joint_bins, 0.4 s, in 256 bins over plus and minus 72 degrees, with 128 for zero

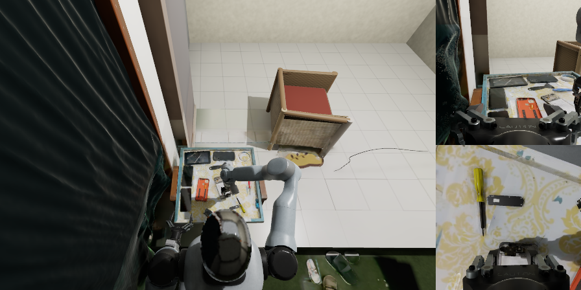R joints -139 -77 72 87 -21 32 -36, 451 -63 36, 0 0 -100, -34 94 0, 45. L joints 124 -79 -36 -135 -10 -5 3, 294 205 176, 95 -14 -28, -15 -99 1, 101. Camera -81 30 1390, 57 -2 -82, -2 -100 1

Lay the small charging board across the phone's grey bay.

126 129 130 128 127 128 127 0 128 128 128 128 128 128 128 255
